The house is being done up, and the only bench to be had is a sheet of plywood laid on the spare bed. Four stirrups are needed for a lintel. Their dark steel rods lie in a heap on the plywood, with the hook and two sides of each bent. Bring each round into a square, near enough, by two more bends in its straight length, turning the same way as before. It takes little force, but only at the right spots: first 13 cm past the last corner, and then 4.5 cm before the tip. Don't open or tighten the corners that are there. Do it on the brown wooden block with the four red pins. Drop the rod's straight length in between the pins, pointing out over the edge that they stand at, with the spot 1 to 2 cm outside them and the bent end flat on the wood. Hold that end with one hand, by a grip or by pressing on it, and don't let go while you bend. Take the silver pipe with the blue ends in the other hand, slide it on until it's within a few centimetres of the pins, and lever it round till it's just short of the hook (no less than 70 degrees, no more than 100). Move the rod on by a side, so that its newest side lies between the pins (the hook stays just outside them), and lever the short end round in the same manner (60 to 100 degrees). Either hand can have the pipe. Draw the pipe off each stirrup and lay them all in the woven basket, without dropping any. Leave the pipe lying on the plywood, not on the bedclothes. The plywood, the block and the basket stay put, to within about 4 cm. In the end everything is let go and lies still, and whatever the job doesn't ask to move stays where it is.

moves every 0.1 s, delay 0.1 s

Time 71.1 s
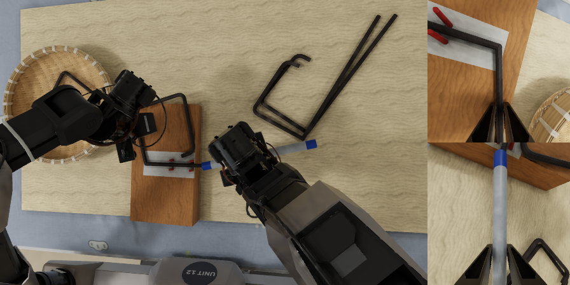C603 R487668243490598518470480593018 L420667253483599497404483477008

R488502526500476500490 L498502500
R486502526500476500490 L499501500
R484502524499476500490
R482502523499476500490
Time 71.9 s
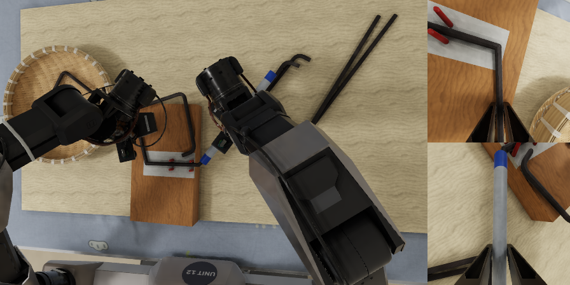C603 R474668261481598507417480553018 L420667253484599497404483477008

R473503512500476500490
R472503510500477500490
R476503506499480500490
R478503504500482501490
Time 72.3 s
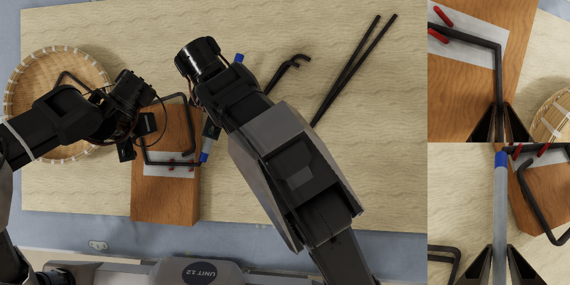C603 R465668266481598501405481526018 L420667253483599497404483478008

R483502502500487501490
R488502500500491500490
R501502501500503501490
R512501503500513501490
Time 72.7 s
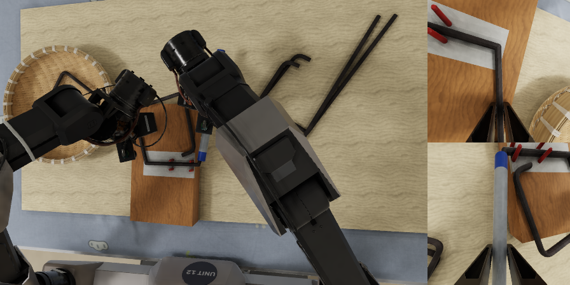C603 R462668266480598499403481516018 L420667253483598497404483478008

R522500509500518501490
R528498517500520501490
R530497519501521500490
R528497516501520500490
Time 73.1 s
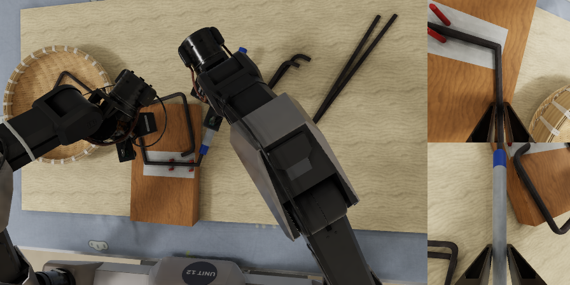C603 R471669271481598504412481543018 L420667253483598497404482478008

R516497508501511501490
R505496503501503501490
R499497501
R499498501
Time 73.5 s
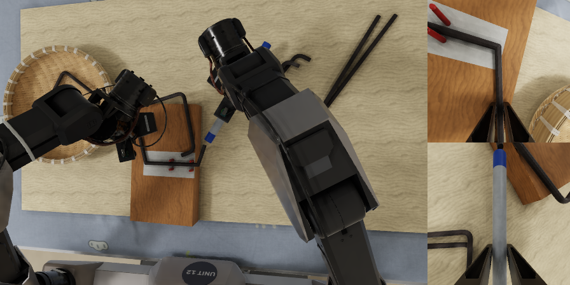C603 R476669273482598507416481552018 L420667253483598497404482478008

R499498501
R499498501
R499498500
hold
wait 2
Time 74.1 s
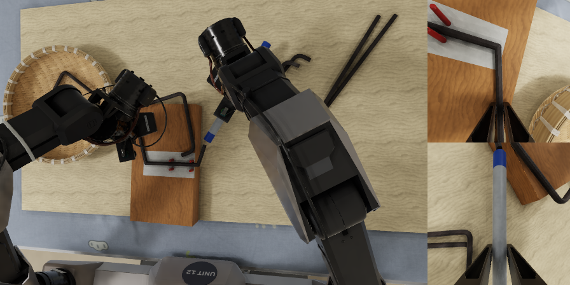C603 R475668273481598507417480552018 L420667253483598497404482478008

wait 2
R511500498500503500490
R523500495500507500490
R541500486499514499490 L500494500
R553500481499519498490 L500488500
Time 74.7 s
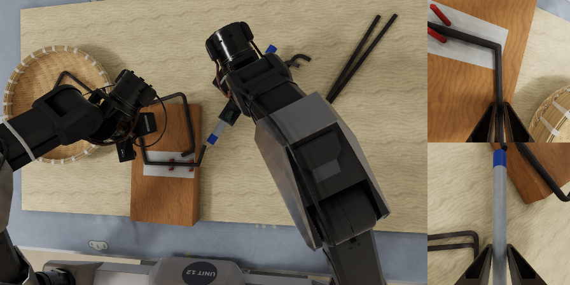C603 R482670271481598508422480559018 L420667253482598496404482478008

R555500468497523497490 L500475501
R551500460495527497490 L502465503
R550501455494527496490 L491466504503493499492
R550502455494527495490 L480473505503487499492
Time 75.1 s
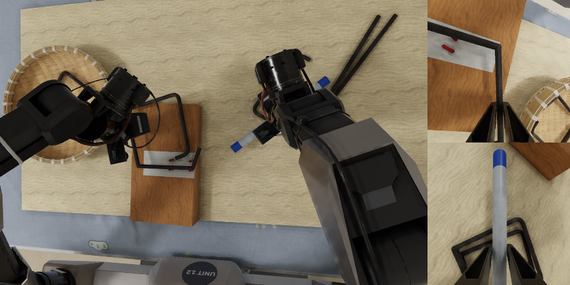C603 R500671259487599508444487582018 L419659252481598495405481477008

R550503456495527495490 L463485504501481499492
R549504455495527496490 L452492505501476499492
R548504456495526496490 L447495505502474500492
R545504458494525496490 L448495504502474500492
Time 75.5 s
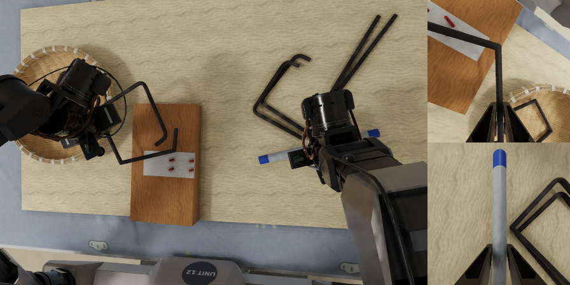C603 R519673242496600504479495598018 L405655253484598490414481452008

R533509470496518497490 L449495504502474500492
R522515480497512498490 L448496504502474500493
R510517489498506499490 L448496504502474500492
R504518493497502499490 L447496504502473501492
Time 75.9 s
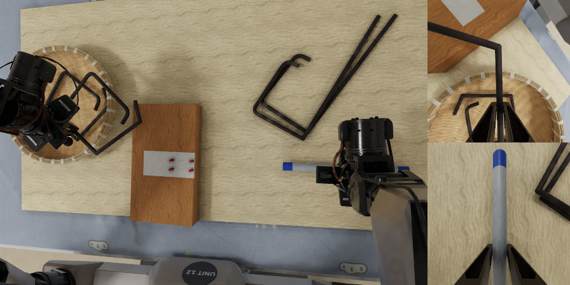C603 R530676233499600502501498600018 L385655253489598485437481425008

R501511495497500499522 L448497505502473501492
R501505496498500499522 L448498505502474500492
R501500497499500500517 L459507504501480500492
R501498497 L468516504501485501492
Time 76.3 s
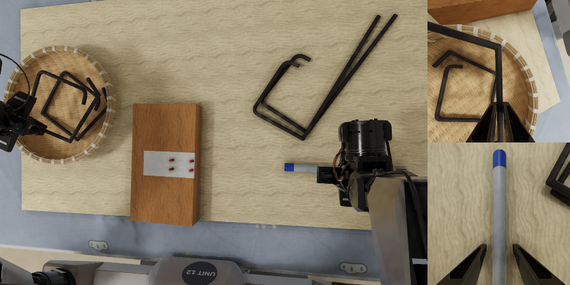C603 R531679232499600501502500600038 L363655254495598483471482406008

R501486497 L484520502501492500493
R501475497 L493518499
R500467506501508498500 L498509500
R499466511501516497500 L500503502
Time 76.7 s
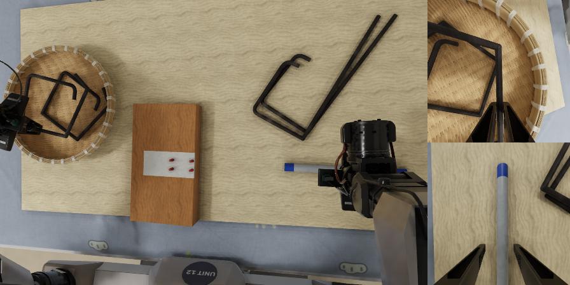C603 R531671232500600498508502600038 L360661254496598482477482404008

R496478518501525497500 L500500503
R493490523501531496500 L500500502
R493500523500533495500 L499499502
R492504521498534496500 L500499502
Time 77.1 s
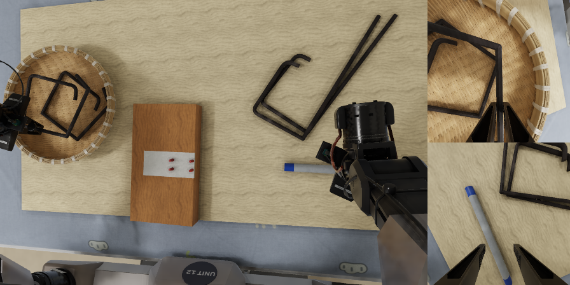C603 R530664239505600501546497589038 L360661254496598482477482404008

R492506521498534496494 L500499502
R493506522498534495494 L500499502
R492506521498534495495
R492507521498534496500
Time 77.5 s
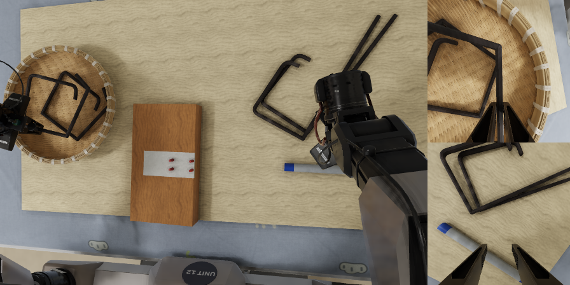C603 R527664250510599497588492546033 L360661254496598483477482404008

R492507521498534496500
R493507522497534495500
R493507522498534495495
R493508522498534495495
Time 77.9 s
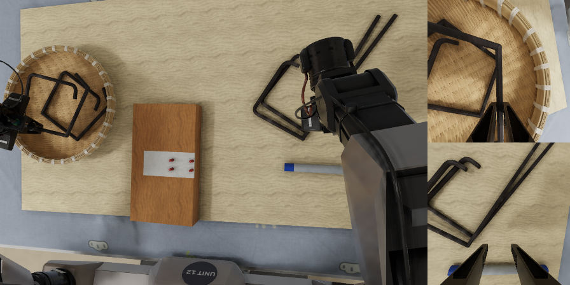C603 R524664259512599491599487494030 L360661255496598483477483404008

R493508520498531496500
R493509519498528496500
R495508512497520497500
R496508508497512498500
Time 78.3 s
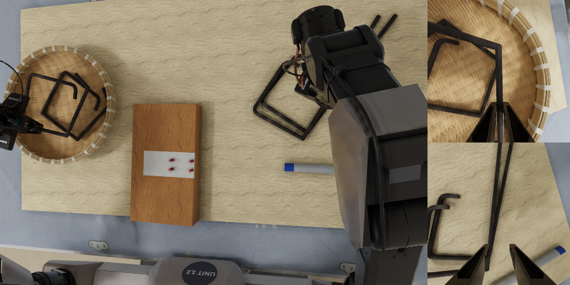C603 R522664267512598486588483455027 L360661255496598483478483404008

R498507502498506499500
R499506499
R500504497
R500504497
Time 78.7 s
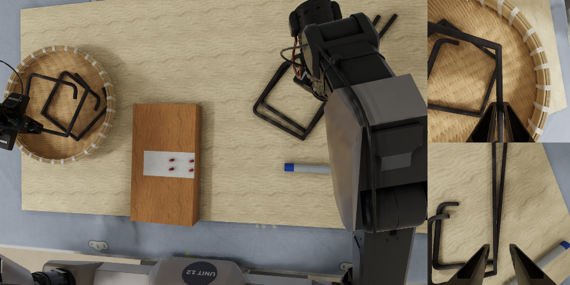C603 R522665268512598485585482450027 L360661255496598483478483404008

R500504498
R500504498
R500503498
R500502499
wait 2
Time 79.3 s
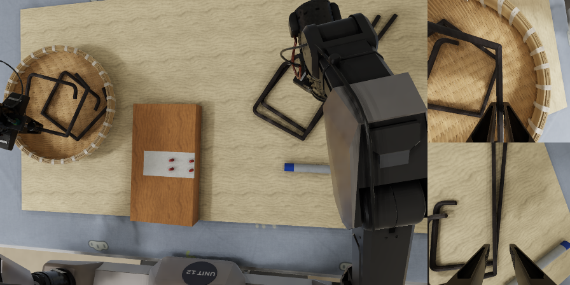C603 R522666268512598484585481450027 L360661255496598483478483404008

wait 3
R499508499499500501500 L500508500
R499517499499500503500 L500516500
R499524499498500503500 L500523498
R501525498 L500527495498499500493
R501522499 L500523496
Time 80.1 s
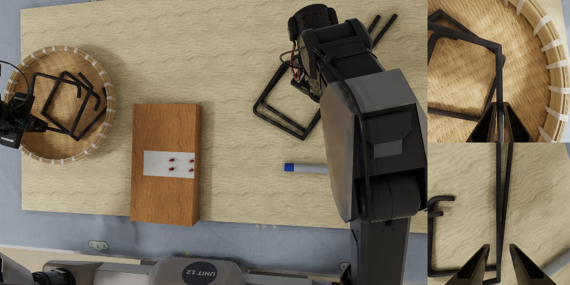C603 R520673267509598483586483451027 L359668256496599485478484404008

R502519499 L501518496
R502513500 L501510497499500500514
R503510500 L501504497499500500513
R503505500500500501473 L501500497498500500510
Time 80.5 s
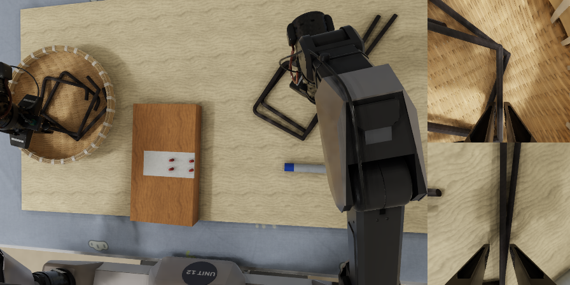C603 R520679267509598482586483451027 L359672256496599485479485403019

R503502500500500501473 L501498497
R499502503501500502486 L501488497
R499502503501500501492 L500479497
R499503503501500501492 L500466499
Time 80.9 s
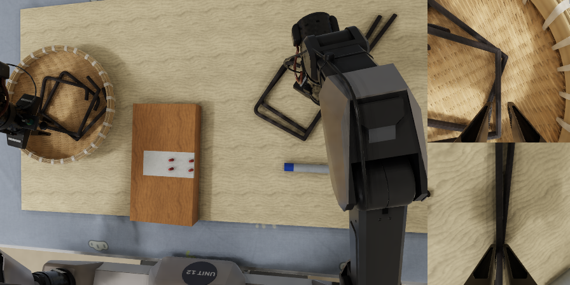C603 R521679266509598481585482451008 L360667255496599484479483404020

R499503503501500501492 L500459499
R499497503 L500465500
R499491502 L500475500
R499479502501500499492 L500489498
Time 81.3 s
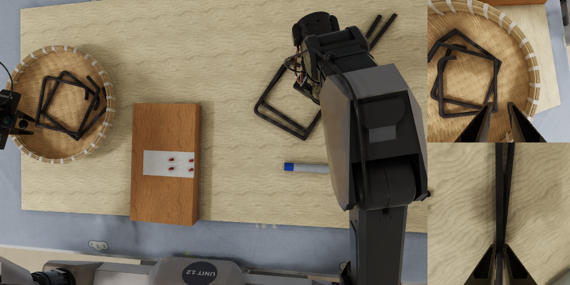C603 R521679267509598481585483451008 L360653256496599485479484404020

R500468501 L499498498
R500458502502499498492 L499502497
R500455503504500497492 L500503497
R499462502503500498492 L500503497
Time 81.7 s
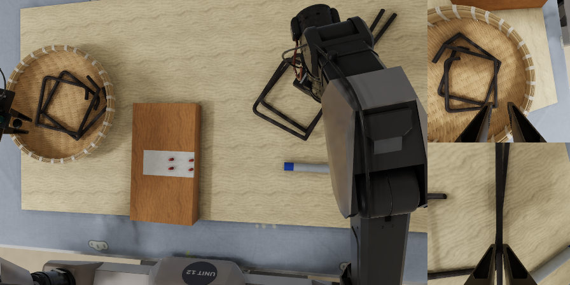C603 R521670267511598481585481451008 L360652256496599486479485403020

R499469501 L500503497
R501481500 L500503497
R501489500 L500502498
R501492499
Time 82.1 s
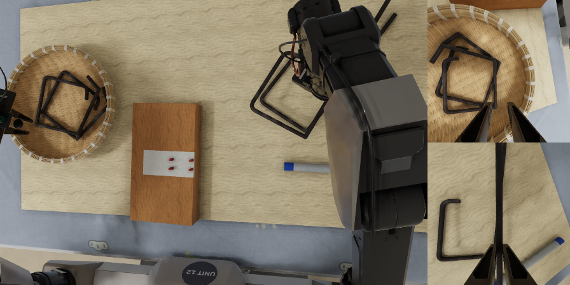C603 R521662267511598482585482451008 L360652256496599485479484404020

R501493499
R501493498
R501493498
R500494499
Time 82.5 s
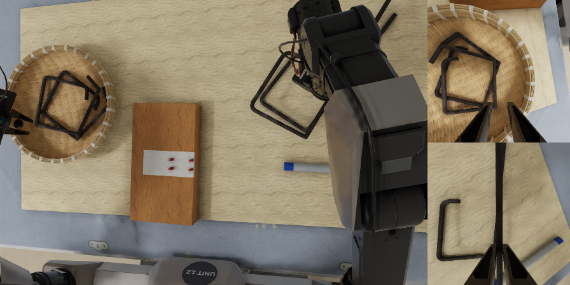C603 R521662267511598482585481451008 L360653255496599484479484404020

R500496500
hold
hold
hold
